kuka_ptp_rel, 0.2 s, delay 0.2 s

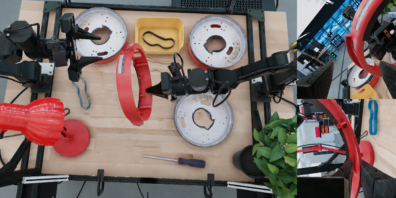R joints 9 96 45 35 4 91, -62 12 190, -7 96 -27, 2 -27 -96, 8. L joints 4 38 37 -1 1 44, 17 166 355, 6 -100 -4, -72 -1 -69, 56. Camera -273 17 1012, 22 0 -98, 3 -100 1

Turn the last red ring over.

R: PTP_REL {A1 1.52, A2 2.02, A3 8.18, A4 -17.54, A5 -0.69, A6 -2.21}
R: GRIP(0.0)
L: PTP_REL {A1 -1.31, A2 -0.72, A3 -0.10, A4 -4.47, A5 -0.52, A6 -0.14}
L: GRIP(56.3)
